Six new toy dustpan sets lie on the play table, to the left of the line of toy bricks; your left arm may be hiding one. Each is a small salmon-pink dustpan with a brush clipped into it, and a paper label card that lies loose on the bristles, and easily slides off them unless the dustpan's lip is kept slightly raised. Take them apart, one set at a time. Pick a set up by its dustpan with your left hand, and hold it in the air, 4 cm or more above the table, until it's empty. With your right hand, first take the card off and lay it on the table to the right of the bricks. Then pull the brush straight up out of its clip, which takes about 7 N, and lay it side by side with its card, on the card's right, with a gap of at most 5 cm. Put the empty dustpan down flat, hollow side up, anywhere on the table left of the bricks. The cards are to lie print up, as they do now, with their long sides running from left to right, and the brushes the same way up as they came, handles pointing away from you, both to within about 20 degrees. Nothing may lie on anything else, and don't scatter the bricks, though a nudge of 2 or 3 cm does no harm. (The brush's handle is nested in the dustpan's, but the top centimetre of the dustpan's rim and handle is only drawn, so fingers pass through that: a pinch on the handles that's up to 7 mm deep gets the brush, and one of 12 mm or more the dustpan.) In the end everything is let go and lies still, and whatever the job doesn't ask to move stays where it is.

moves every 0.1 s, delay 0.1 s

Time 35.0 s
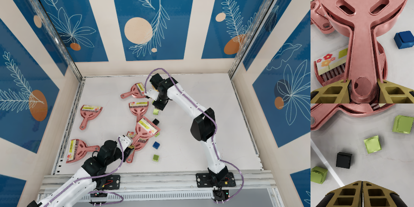C557 R507712385482598511546498589000 L466725330557557559573499431024

R538523566512468495500
R536526563512469496500
R529533552510472497500
R521538543509476499500
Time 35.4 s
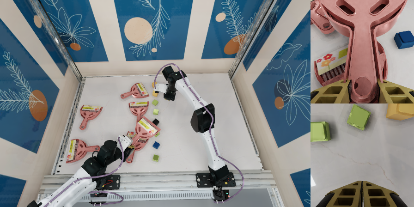C557 R520719406484597517522486597000 L466725330557557559573499431024

R508541528507482501500
R498543519505487502500
R493538510503492503500
R491528509504495503500
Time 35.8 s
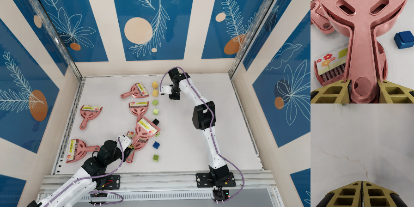C557 R527731414484597518506483598000 L466725330557557559573499431024

R492517507504497504500
R493509506503498503500
R494503506503498503500
R494499505503499503500
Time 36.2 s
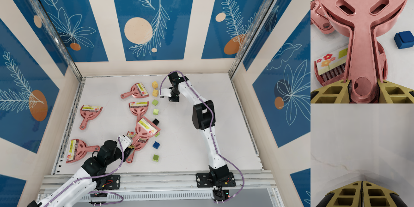C557 R526737414483597519504482598000 L466725330557557559573499431024

R494500504502499503500
R494500503502499503500
R495500502
R497501500
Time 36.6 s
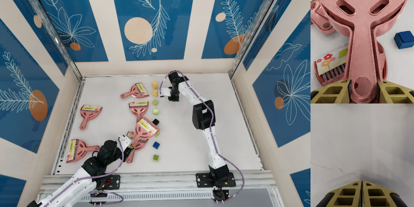C557 R525737416481596521504480598000 L466725330557557559573499431024

R498500500500499501540
R499499499500500501540
R499498500500500500540
R500498500500500500533
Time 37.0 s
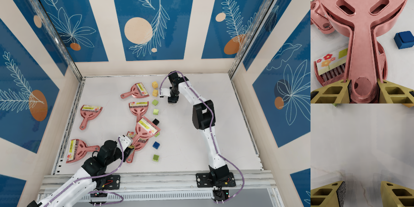C557 R525737416480596520503480598042 L466725330557557559573499431024

R500497500500500500525
R500498500500500500509
R500497500
R500498500
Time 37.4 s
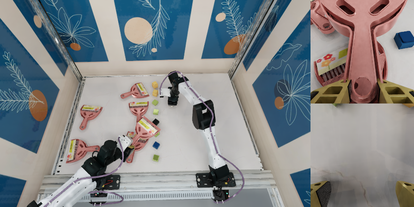C557 R525737416480596520503480598071 L466725330557557559573499431024

R500498500
R500498500
R500498500
R500498500
R500498500
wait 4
R500491499
R500482499
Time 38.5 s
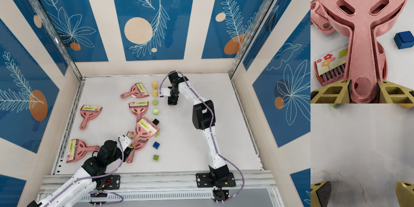C557 R525737416480596521503479598071 L466725330557557559573499431024

R501465499
R501456497
R502463493497500499500
R504483486492501497500
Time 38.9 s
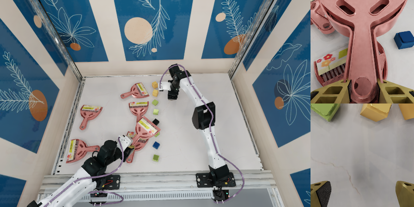C557 R523719420477593529504471596071 L466725330557557559573499431024

R501507469486504495500
R494518460483508495500
R482516444482515496496
R473504434486521497500
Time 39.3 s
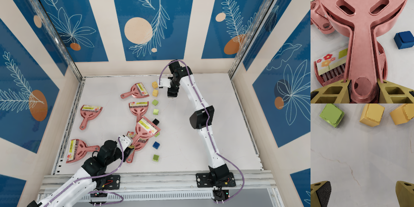C557 R521719411481597517507484598070 L466725330557557559573499431024

R465476435495527500493
R457455447505532504495
R458458449506535505494
R463472444501537504500
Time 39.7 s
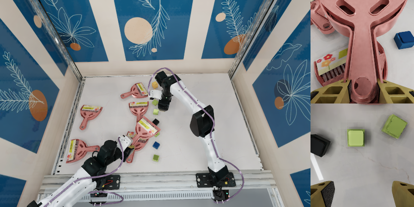C557 R510714388485598511522493597062 L466725330557557559573499431024

R466482443498538503495
R467484445497537503500
R474484453498534502500
R481484460499531502500
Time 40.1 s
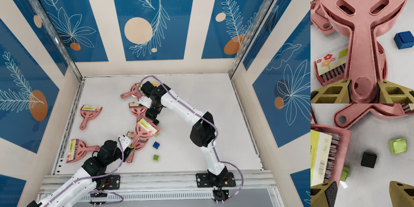C557 R495709367484598510548499588057 L466725330557557559573499431024

R493487473500526501500
R501489482501521500500
R507492491501515498500
R510494497502511498500
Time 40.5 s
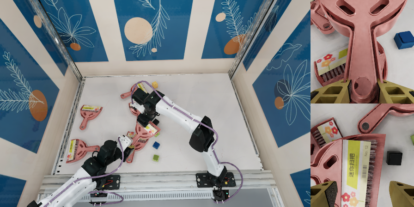C557 R488706358482598511563503577057 L466725330557557559573499431024

R511495499502507497500
R510495500503506497500
R510495500503505497500
R510495500503504497500
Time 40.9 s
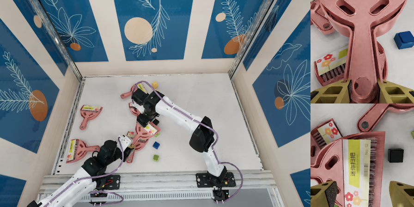C557 R488706358483598511567503574057 L466725330557557559573499431024

R509495499502503498500
R506496499
R503498499
hold
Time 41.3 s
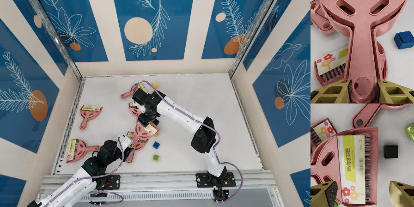C557 R490704358485598514569500572057 L466725330557557559573499431024

R500503499
R500502500
hold
hold
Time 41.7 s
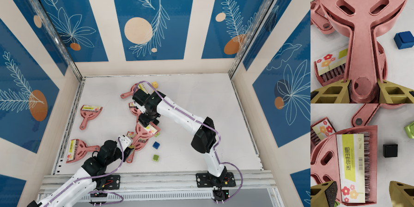C557 R491704357486598514569500572057 L466725330557557559573499431024

hold
R500508503
R502516505500499499500
R502525507
R499528512503499500500
R495521514504499503500
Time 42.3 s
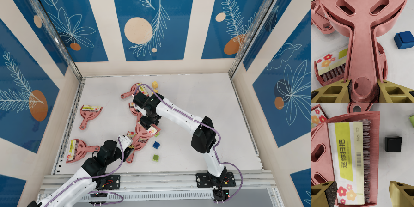C557 R493711355491599510569499572057 L466725330557557559573499431024

R492513516506499505500
R491503516506499506500
R492500515505499505500
R493499514505499504500
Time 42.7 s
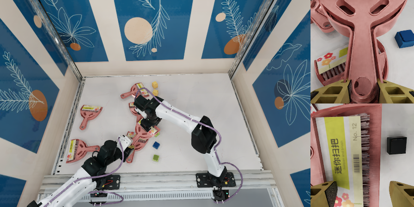C557 R493716356491599511569499572057 L466725330556558559573499432024

R494499513504499504500
R495499513504499503500
R495499512504499503500
R496500510503499503500
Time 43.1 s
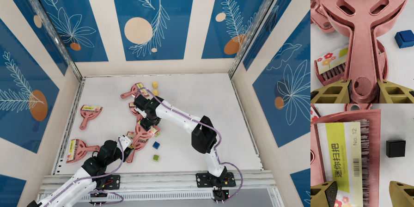C557 R492715357490599512569499572057 L466725330556558559573499432024

R497500507
R498501504
hold
hold
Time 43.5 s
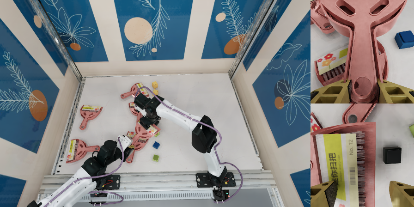C557 R491715359487598514569498573057 L466725330556557559573499432024

hold
R501501499
hold
R501501499
R501501499
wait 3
R502501501
R504501502
R506502504
R507502506
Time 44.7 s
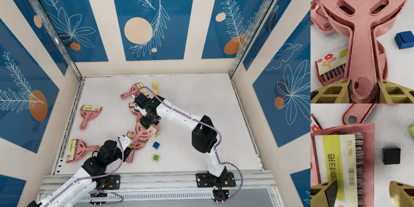C557 R492715360487598515569498572057 L466725330557557559573499432024

R507502506
R507501506
R505501503
R502501501
